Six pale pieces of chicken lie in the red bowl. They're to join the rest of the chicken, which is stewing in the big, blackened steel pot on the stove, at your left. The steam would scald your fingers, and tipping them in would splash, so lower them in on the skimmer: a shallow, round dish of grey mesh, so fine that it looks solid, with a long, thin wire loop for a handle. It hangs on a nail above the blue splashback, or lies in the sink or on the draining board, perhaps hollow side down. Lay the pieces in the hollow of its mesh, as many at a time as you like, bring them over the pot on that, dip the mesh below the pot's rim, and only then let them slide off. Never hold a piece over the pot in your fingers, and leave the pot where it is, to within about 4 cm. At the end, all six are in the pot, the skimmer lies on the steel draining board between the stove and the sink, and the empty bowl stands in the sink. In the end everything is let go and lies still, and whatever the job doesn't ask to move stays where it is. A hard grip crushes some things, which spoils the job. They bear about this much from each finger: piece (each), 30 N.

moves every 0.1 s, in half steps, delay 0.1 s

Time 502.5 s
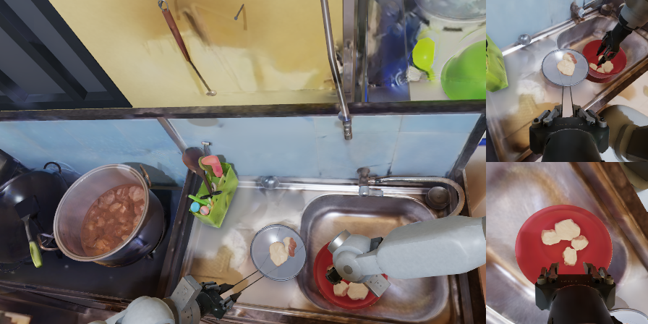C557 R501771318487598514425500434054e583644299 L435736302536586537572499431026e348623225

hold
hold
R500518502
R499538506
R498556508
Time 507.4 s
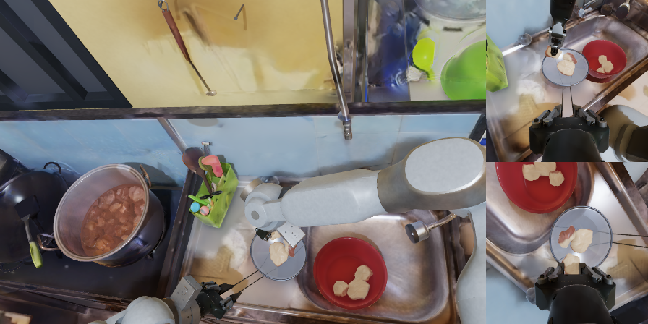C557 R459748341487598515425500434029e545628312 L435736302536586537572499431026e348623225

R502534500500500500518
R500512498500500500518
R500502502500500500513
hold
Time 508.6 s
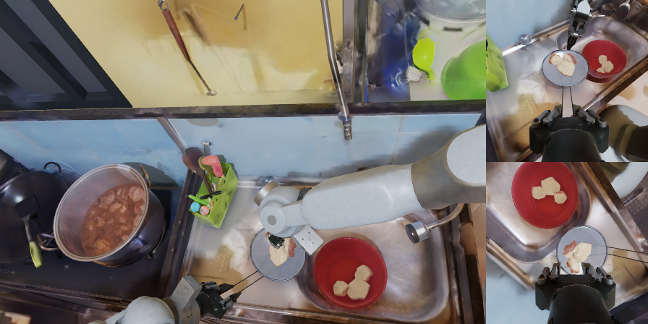C557 R469736333487598515425500434045e556617311 L435736302536586537572499431026e348623225

hold
hold
hold
R517510487498502500536
R535520479497504497536
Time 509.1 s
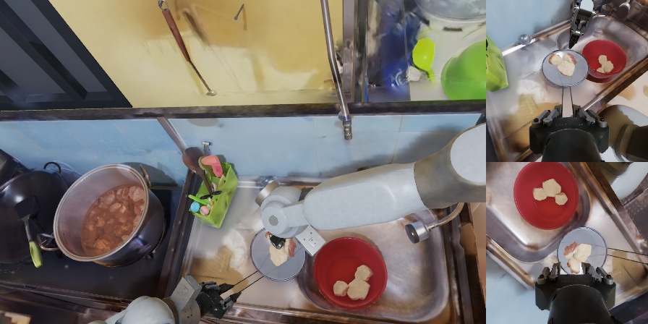C557 R470735332487598515425500434050e558616310 L435736302536586537572499431026e348623225

R552530468495504497526
R557534463495504497508
R559534461495504497500e530502492
R557534463495504497500e528502492
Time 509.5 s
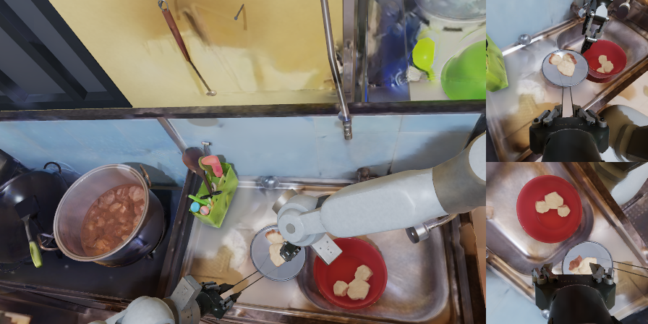C557 R480741326489599512423499436081e563617309 L435736302536586537572499431026e348623225

R558532465495504495500
R558532465495504497500
R559536461495504497500
R560536460495506497500
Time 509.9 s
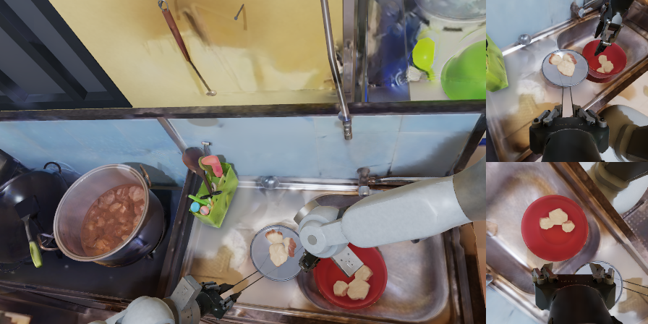C557 R491747320492599510421499439081e570618307 L435736302536586537572499431026e348623225

R558534459495504497500
R557536461495504495500
R557540463493506496500
R555540463493506496500
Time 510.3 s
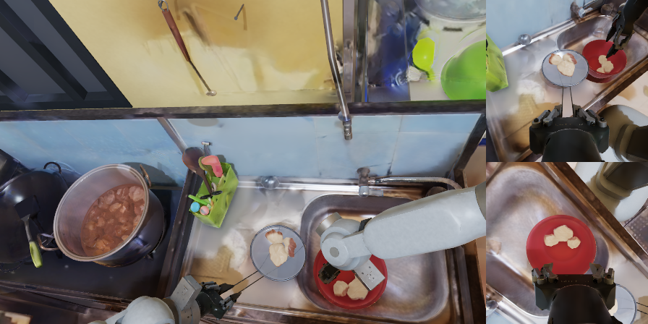C557 R503754313494600507419499441081e576621305 L435736302536586537572499431026e348623225

R547546471495506495500
R532548476495504497500e513538495
R526546483495504497500e509538496
R521536488495506497500
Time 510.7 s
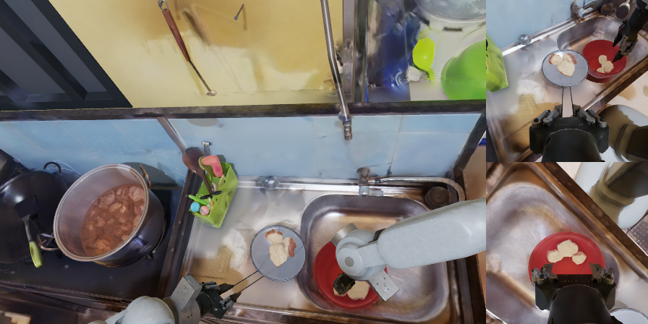C557 R511762308497600503417499444081e580626303 L435736302536586537572499431026e348623225

R514526493
R507524497498504498500
R504524499
R502520500
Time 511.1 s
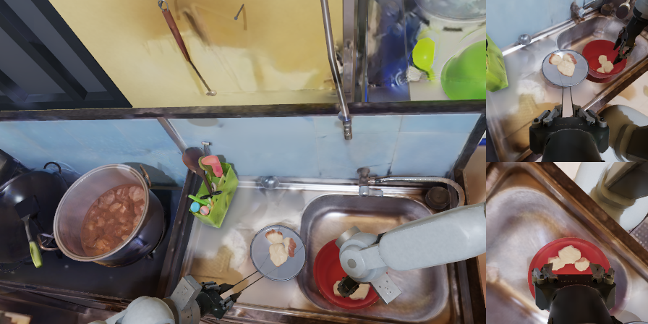C557 R513767306499600501416500447081e580629303 L435736302536586537572499431026e348623225

R502518500498502500500
R502516500
R502516500
R500516498498500498500
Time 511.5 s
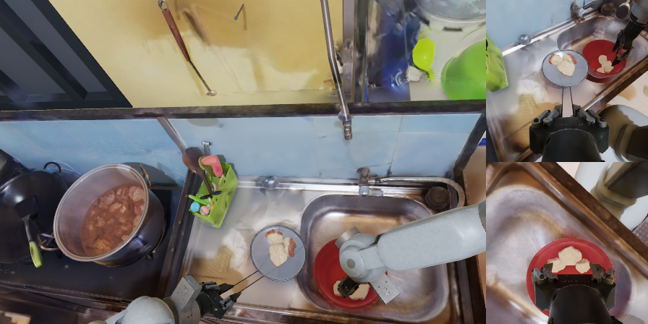C557 R514770306499600501415499447081e579631303 L435736302536586537572499431026e348623225

R500512498
R502506500
R502504500
hold
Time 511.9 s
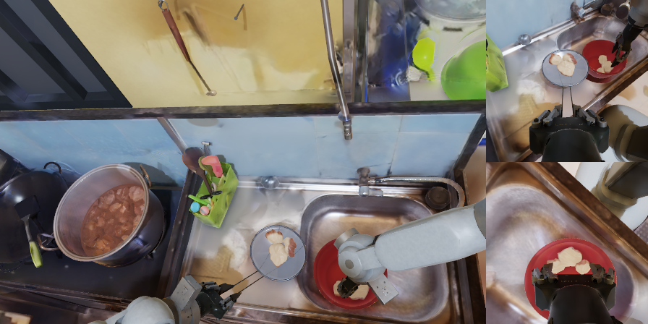C557 R514772306500600500415500447081e578633304 L435736302536586537572499431026e348623225

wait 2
R502520498
R502538498
R503558497
R502566498
R502560498500502500494
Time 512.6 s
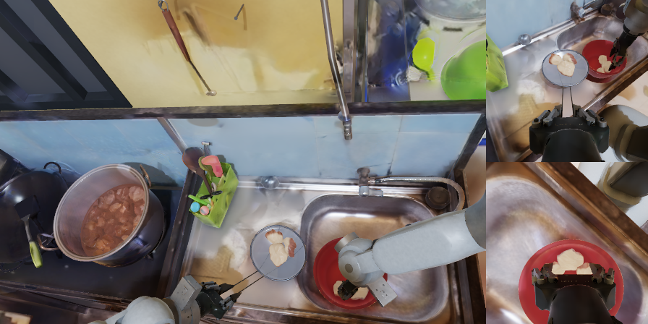C557 R514780306500600500415500447081e575638304 L435736302536586537572499431026e348623225

R502552500500502500494e491542496
R502528502500500500487e499528496
R500508500500500500487
R497498503500500500487
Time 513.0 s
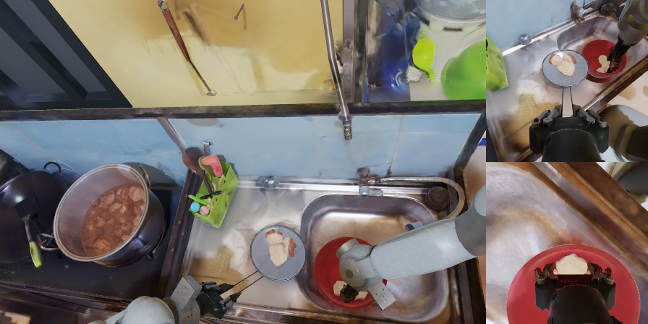C557 R514789306500600500415500448071e573644304 L435736302536586537572499431026e348623225

R500498502500500500487
R498498502500500500487
R498500500500502500487
R497500497500500502487
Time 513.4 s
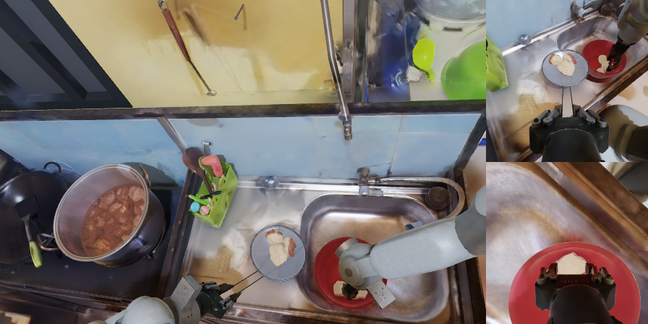C557 R514788306500600500415500448055e574644304 L435736302536586537572499431026e348623225

R497500497500500502487
R498500498500500502487
R497500495498500500487
R496476499498500500487
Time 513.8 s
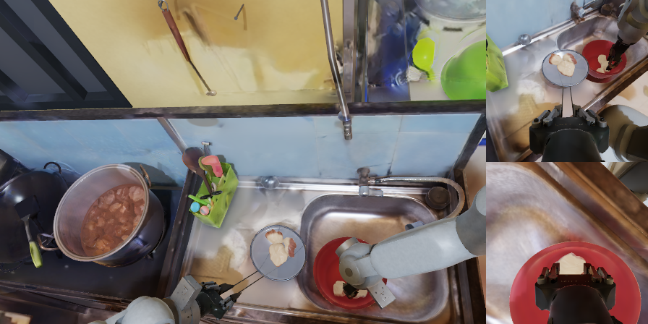C557 R514788307500600500415500448048e574644304 L435736302536586537572499431026e348623225

R493454503500500500494
R489418512502500502494
R485396513500500502494
R479384514502500502504
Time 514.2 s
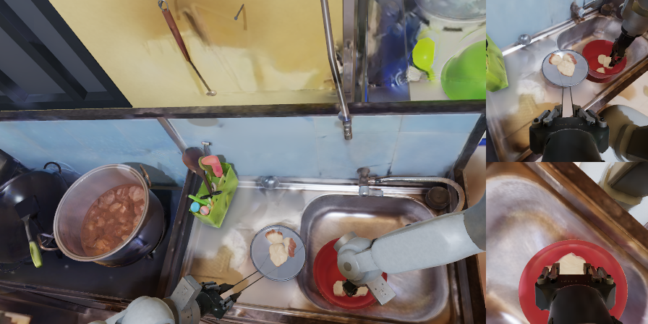C557 R514777307501600499415500448048e577638304 L435736302536586537572499431026e348623225

R473386511e531446488
R472386506e529450488
R470386506
R474406507
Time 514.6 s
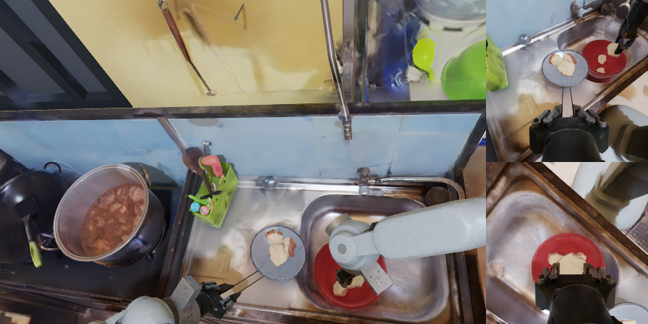C557 R510755308501600499414500449048e582626302 L435736302536586537572499431026e348623225

R480430506
R491464502
R495486503
hold
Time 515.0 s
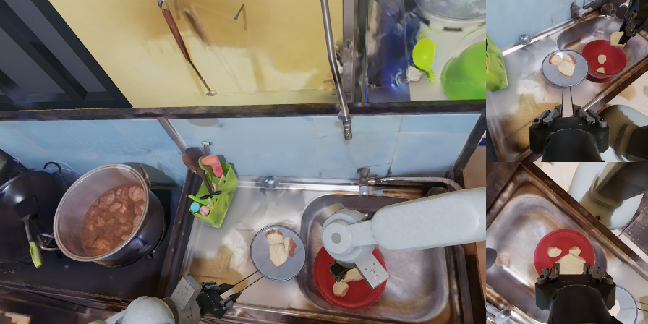C557 R507744309500600500415500448048e582620302 L435736302536586537572499431026e348623225

hold
R476490505
R455484511
R436482523
R431484526
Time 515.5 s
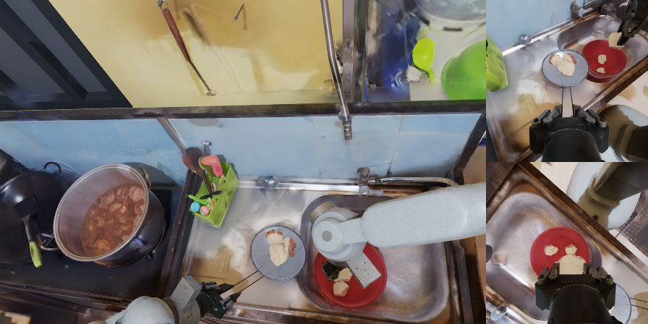C557 R502742309500600499415499448048e578619304 L435736302536586537572499431026e348623225

R427484527
R453490519
R453494519
R441498518
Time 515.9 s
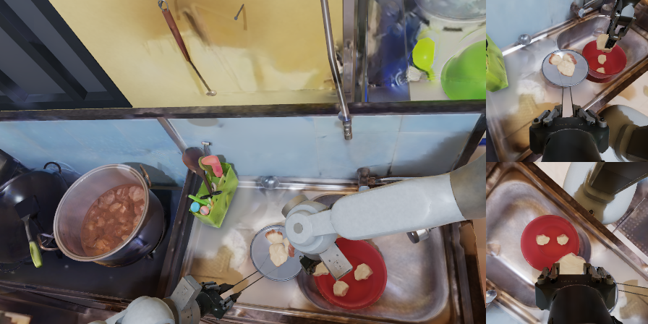C557 R490739313500600499415500448048e567618308 L435736302536586537572499431026e348623225

R424496523
R452498516
R454510517
R443522517
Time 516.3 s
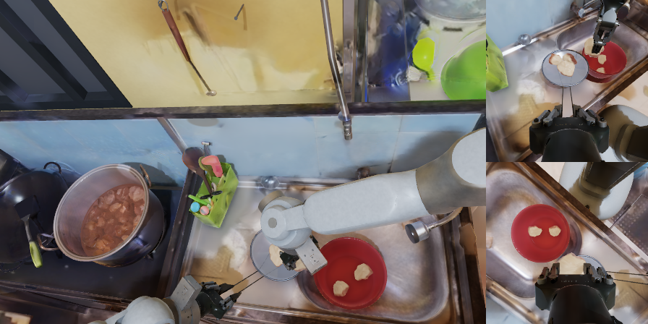C557 R479739316500600500415500448048e557619311 L435736302536586537572499431026e348623225

R440522514
R463540511
R480560506e479560502
R494566501e490564500
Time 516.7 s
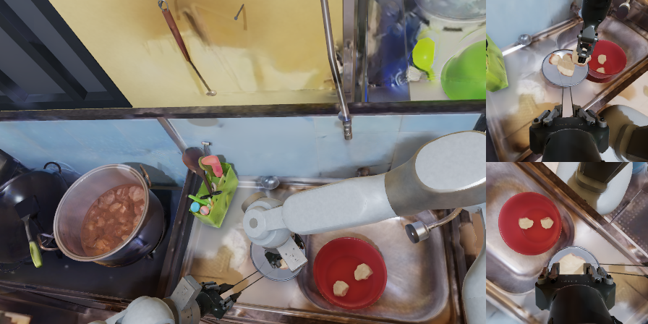C557 R470745319500600500415500447048e548624312 L435736302536586537572499431026e348623225

R497560497
R496532499500500500518
R500512498500500500518
R500500502500500500513
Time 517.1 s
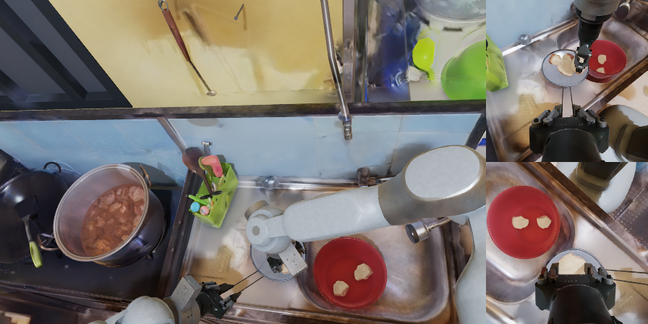C557 R469754319500600500415500448057e546633312 L435736302536586537572499431026e348623225

hold
R500480502
R500460502
R510432508e533472499
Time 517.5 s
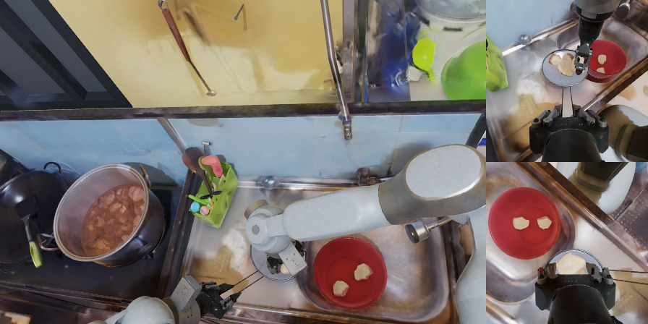C557 R470752319500600499415500448065e547631312 L435736302536586537572499431026e348623225

R523414509e548462496
R524428511
R522446511
R516474503
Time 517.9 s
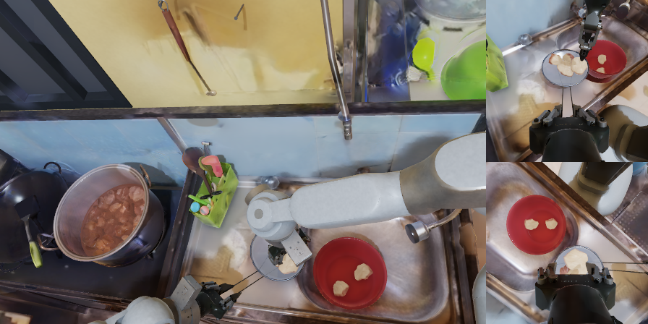C557 R474738320500600500415500448065e554625311 L435736302536586537572499431026e348623225

R503490503
hold
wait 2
R508508493500508500494
R517516489500516500494
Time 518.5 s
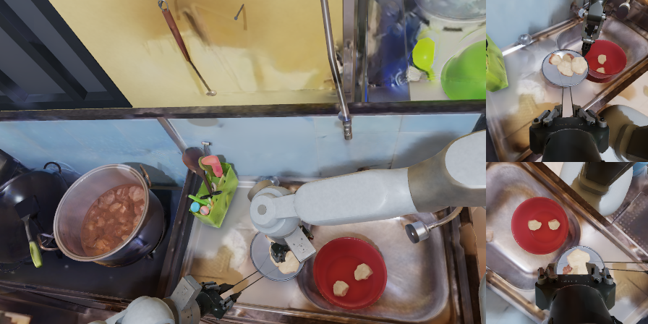C557 R475736321500600500414500449064e557623311 L435736302536586537572499431026e348623225

R533530480498524500493
R544538477498532500500
R549542473498534500500
R547542471498534500500
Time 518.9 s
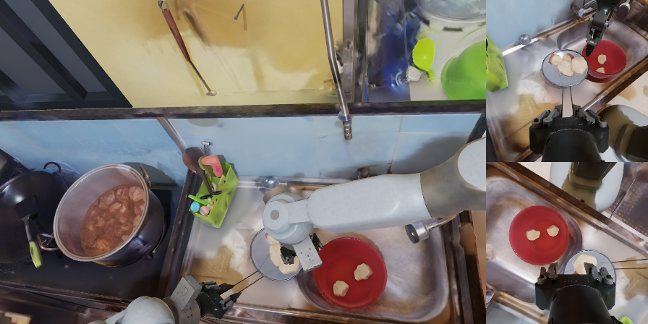C557 R481741318499600500406500466057e562626310 L435736302536586537572499431026e348623225

R547542471498536500500
R547542471498536500500
R549542470498534500500
R547542469498534500500e543542480
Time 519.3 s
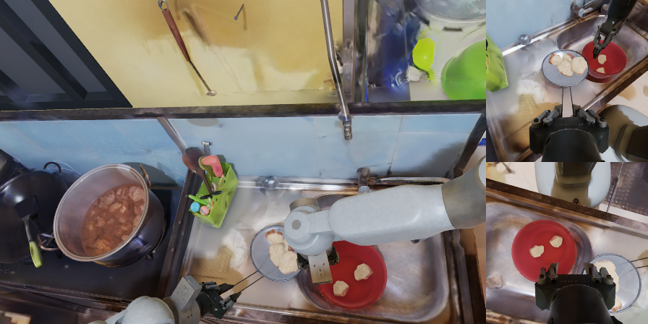C557 R490749314499600501400499492057e569632307 L435736302536586537572499431026e348623225

R543544470498536500500e541544480
R538544473498536500500
R531546480498534500500
R524546483498532500500
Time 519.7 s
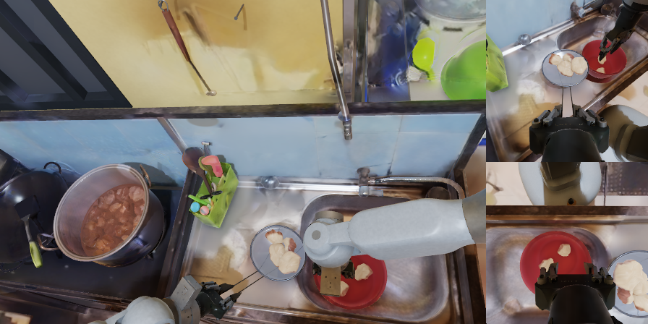C557 R498758310499600500402499518057e577638304 L435736302536586537572499431026e348623225

R517532489498522500500
R511528494500518500500
R506528499500518500500
R505530497498516500500
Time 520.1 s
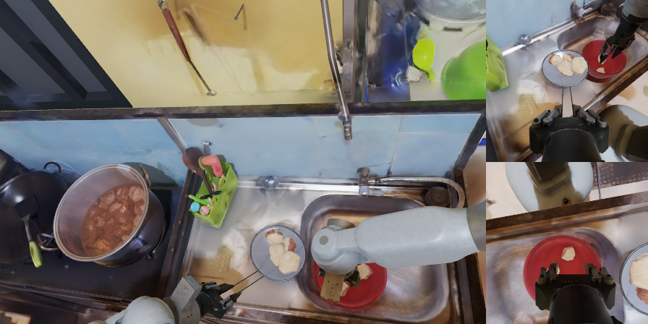C557 R501764308499600500406499533057e579643302 L435736302536586537572499431026e348623225

R502524502500514500500e504528493
R502518500500512500500e504524493
R502514498500510500500
R502514500500508500500
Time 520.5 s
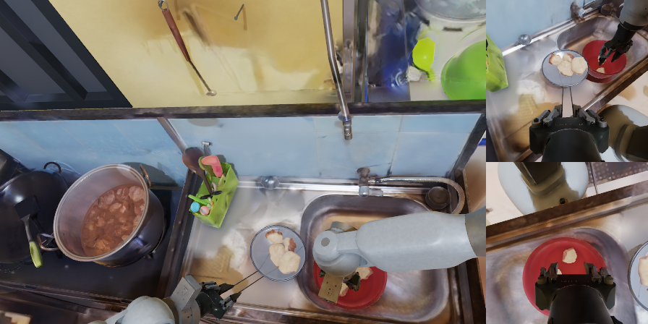C557 R501768308499600500409500542057e579648301 L435736302536586537572499431026e348623225

R500514500500508500500
R500516500500510500500
R500512500500508500500
R500506500
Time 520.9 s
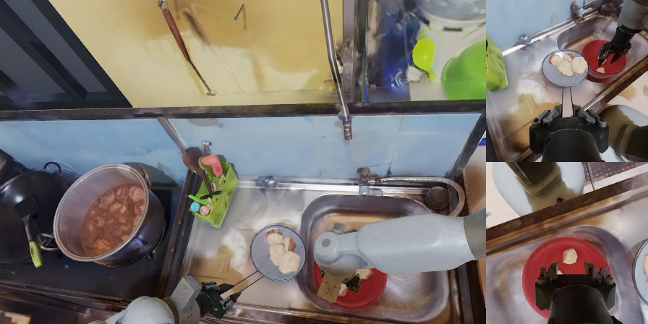C557 R501771308499600500412500547057e579649300 L435736302536586537572499431026e348623225

hold
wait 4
R500520500
R500540500
R503558497
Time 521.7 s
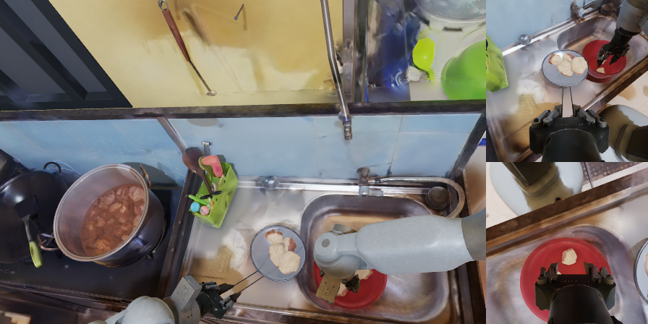C557 R501773308499600500412499548057e578651300 L435736302536586537572499431026e348623225

R505568497
R505562497500498498494
R507552497500500498494
R504528499498500500487e498522491
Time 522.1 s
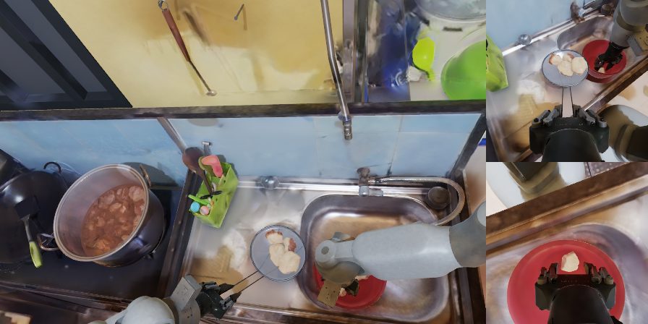C557 R501785308499600501412499548054e575657300 L435736302536586537572499431026e348623225

R504510499498500500487e504512493
R502500502500500500487
R502500500500500500487
R504500501500500498487
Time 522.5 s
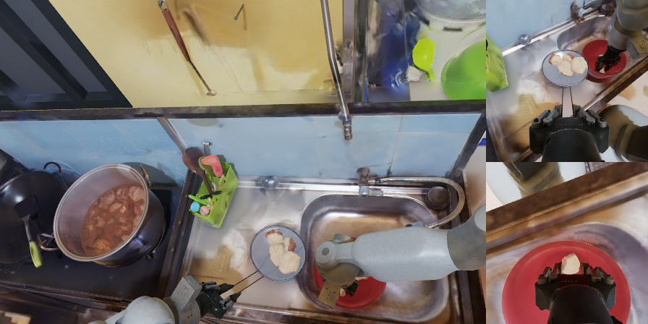C557 R501787308499600500412499548038e574659299 L435736302536586537572499431026e348623225

R504498501500500498487
R503476503500500500487
R505454505500500500487
R502420511502500500487
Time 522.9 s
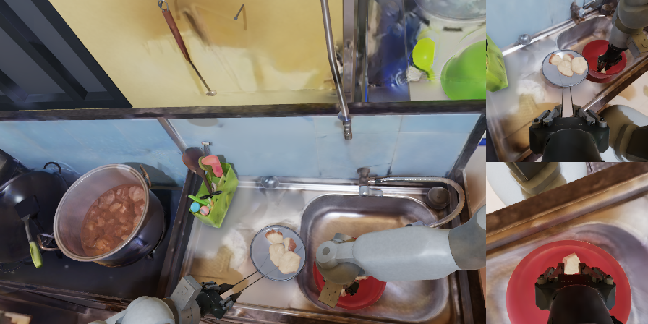C557 R502785307500600499412500548029e575658299 L435736302536586537572499431026e348623225

R498396512502498502494
R485386513502498502494
R477386512502500500494e518464502
R465388509502500502504e507470506
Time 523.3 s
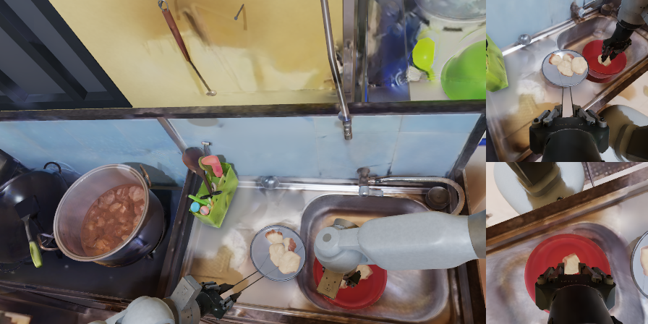C557 R502766309501600500412501548029e580648300 L435736302536586537572499431026e348623225

R460390508
R467412509
R474432509
R487466501
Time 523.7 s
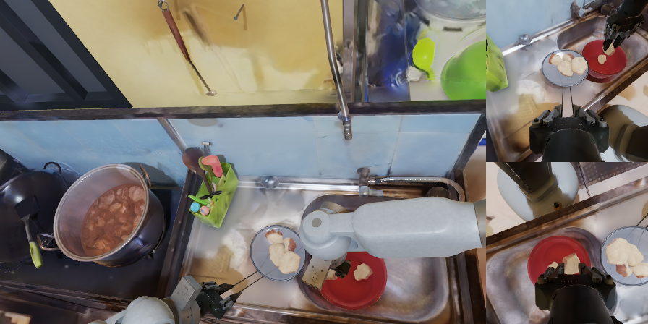C557 R496747311500600500413500549029e580643301 L435736302536586537572499431026e348623225

R491486502
hold
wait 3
R482494506500490500500
R466488515500482500500
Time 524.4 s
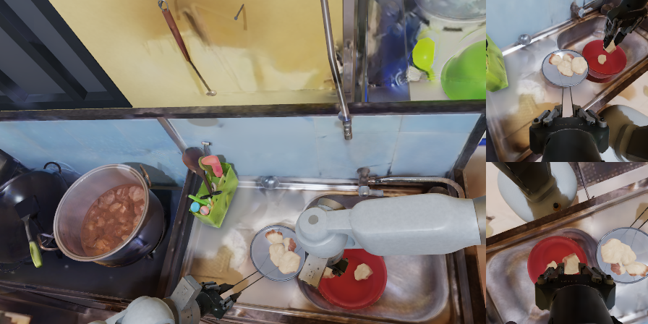C557 R494744311499600500412499547029e579641302 L435736302536586537572499431026e348623225

R449484528500478500500
R441482537500474500500e434470531
R448484532502478500500e441466526
R451488537504478499500
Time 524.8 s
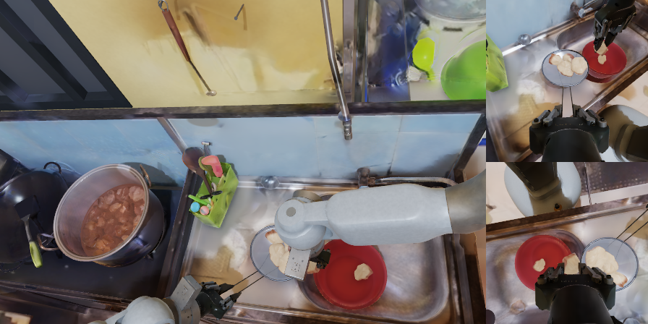C557 R484741315499600499405499531029e569638307 L435736302536586537572499431026e348623225

R444492533500474498500
R451492530500478498500
R448494534502478500500e442478514
R441496537502472500500e434478513
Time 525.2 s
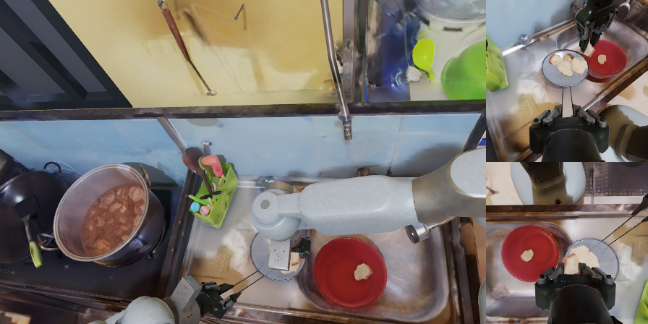C557 R473739320500600499401500514029e558635310 L435736302536586537572499431026e348623225

R450496532502478500500
R450500532502478500500
R443502537500474500500
R449500530500478500500
